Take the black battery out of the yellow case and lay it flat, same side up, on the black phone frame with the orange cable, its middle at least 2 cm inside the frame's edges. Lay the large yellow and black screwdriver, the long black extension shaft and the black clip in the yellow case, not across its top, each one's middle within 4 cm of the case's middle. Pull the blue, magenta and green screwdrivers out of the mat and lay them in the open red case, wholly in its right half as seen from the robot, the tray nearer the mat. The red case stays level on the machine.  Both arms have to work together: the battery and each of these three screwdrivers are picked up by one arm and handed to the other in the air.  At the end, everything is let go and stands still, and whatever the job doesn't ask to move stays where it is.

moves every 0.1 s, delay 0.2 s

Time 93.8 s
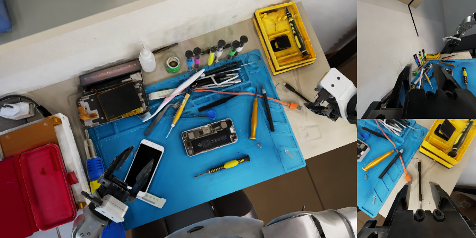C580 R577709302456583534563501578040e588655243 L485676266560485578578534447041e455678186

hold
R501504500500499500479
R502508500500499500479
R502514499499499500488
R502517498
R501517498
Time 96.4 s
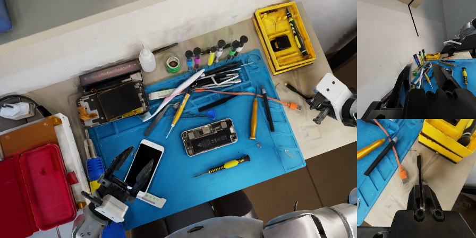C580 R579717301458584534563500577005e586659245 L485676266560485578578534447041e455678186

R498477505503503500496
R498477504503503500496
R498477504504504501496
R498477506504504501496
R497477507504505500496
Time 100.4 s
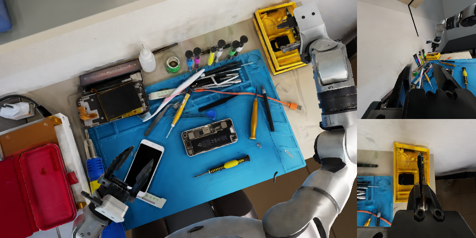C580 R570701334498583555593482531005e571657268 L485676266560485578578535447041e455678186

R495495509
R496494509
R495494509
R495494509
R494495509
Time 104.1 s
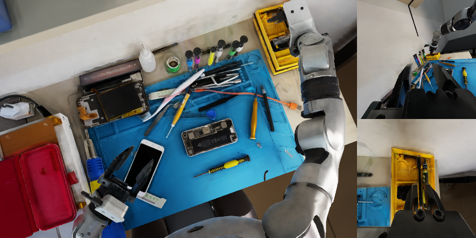C580 R567707341499582558593480530011e563658273 L485676266560485578578535447041e455678186

hold
R499496499
R499491499
R500486498
R501483498
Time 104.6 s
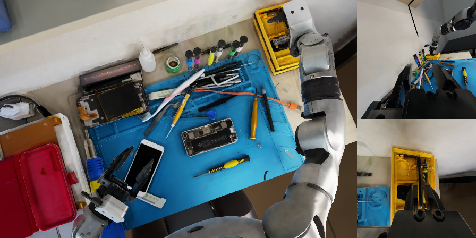C580 R567707341499582558593480531011e564658272 L485676266560485578578535447041e455678186

R501483496499499500500
R500484495
R499485493498497500500
R497486492498496500500
R497486490498495500500
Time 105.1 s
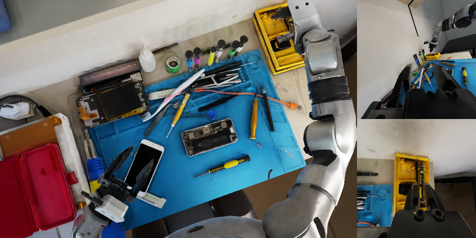C580 R567700340499582557592479532011e567656271 L485676266560485578578535447041e455678186

R496488488498494500500
R495488487497494500500
R494488488498494500500
R495488488498494500500
R496489487498493500500
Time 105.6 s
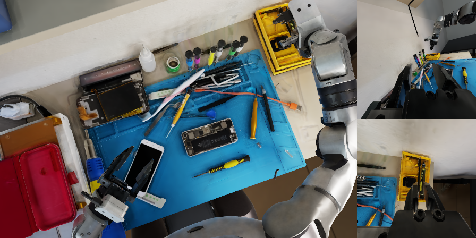C580 R566695335495583555589479540011e571654269 L485676266560485578578535447041e455678186

R496487488498493500500
R495487488497493500500
R496488487497494500500
R497489487497494500500
R495489487498493500500
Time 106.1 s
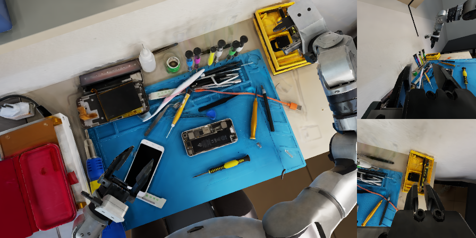C580 R564689330490585552584479550011e575650266 L485676266560485578578535447041e455678186

R495488488498493500500
R494489488497493500500
R495489488497494500500
R494490488497494500500
R493490489498493500500
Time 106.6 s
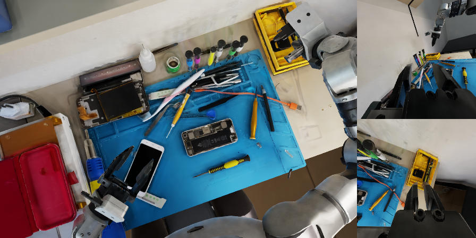C580 R562685325486587547578480560011e578646264 L485676266560485578578535447041e455678186

R491491489497493499500
R490491489497493499500
R490491490497493499500
R491492491497493500500
R489493492497493500500
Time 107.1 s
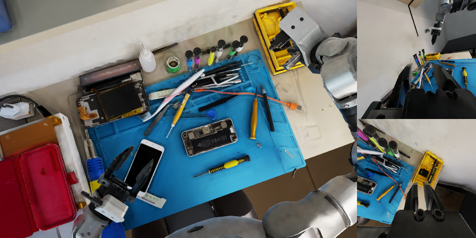C580 R558680320482589542570482569011e579642263 L485676266560485578578535447041e455678186

R488494493497493499500
R488495494498494499500
R490495495498495498500
R489496496498495499500
R488496497498494499500
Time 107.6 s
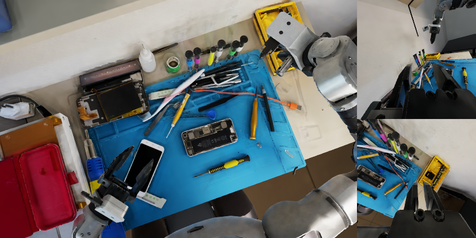C580 R551678316477590536560484578011e579639264 L485676266560485578578535447041e455678186

R488499497497495499525
R487499498498495498525
R487499498498495498515
R487499498498495498500
R487499499498495499500
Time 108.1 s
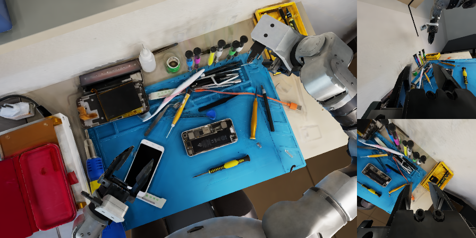C580 R545676314475592531551486585034e576638267 L485676266560485578578535447041e455678186

R487499499498495499500
R487499500498496499500
R487498500498496499500
R487499500498496499500
R488499500498496499500
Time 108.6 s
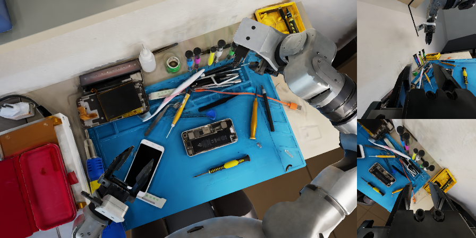C580 R537675313474593525542487590035e573637270 L485676266560485578578535447041e455678186

R487499500498496499500e491493506
R486498500498495499500e491492506
R485499499497495500500
R486501499497495500500
R485499499497495500500
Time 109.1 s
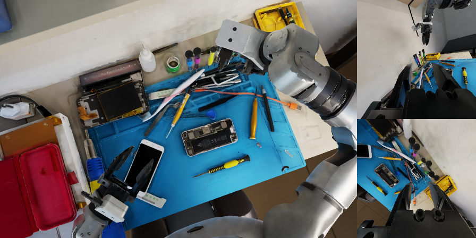C580 R531674312473594521533489594035e569635273 L485676266560485578578535447040e455678186

R485497500498495499500
R485497501499495499500
R485498501499496499500
R485497501499496500500
R485496502499495500500
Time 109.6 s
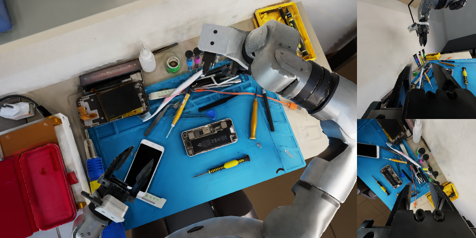C580 R523674310473595514523492597035e564634276 L485676266560485578578535447040e455678186

R485496502499495500500
R484497502499495500500
R485497502499495499500
R486497503499495499500
R491497503
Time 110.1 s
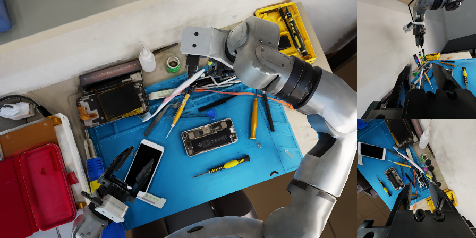C580 R516674309473596508513495599035e558633278 L485676266560485578578535447040e455678186

R492498505499497500500
R491498506499497500500
R489498507499496500500
R492499508500496500500
R494499510500497500500
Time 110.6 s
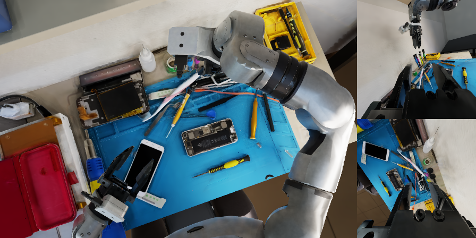C580 R511674309474596504506498600035e554632279 L485676266560485578578535447040e455678186

R495499510500497500500
R495498510500497500500
R497498507
R498498507
R498498507501499500500
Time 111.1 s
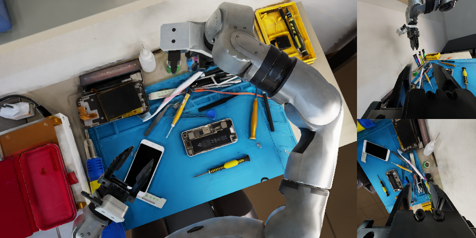C580 R509675311474597500499500600035e550632280 L485676266560485578578535447040e455678186

R498498508500499500500e493494500
R498498508500499500500e493493500
R498499506499499501500
R498500506
R498498506500499501500
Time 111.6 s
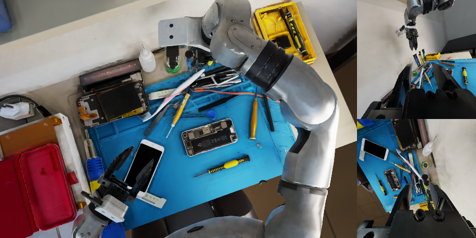C580 R508675313475597499496500600035e547631280 L485676266560485578578535447040e455678186

R498498506
R498498506500499501500
R499498507
R500498507501499500500
R500498507
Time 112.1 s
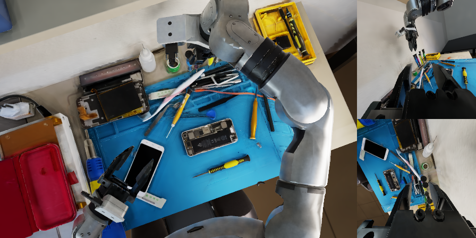C580 R507676315474597497493502600035e545632281 L485676266560485578578535447040e455678186

R500499507501499499500
R500498506
R500498505e495494499
R501497504e497493499
R499497502
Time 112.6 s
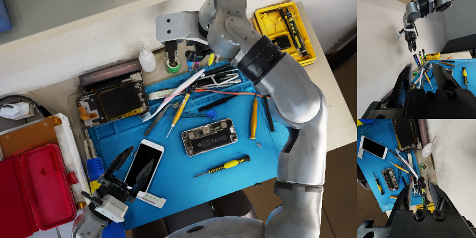C580 R507677316476597496491502600035e543632281 L485676266560485578578535447040e455678186

R501498503
R500496503
R499496502
R499498501
hold
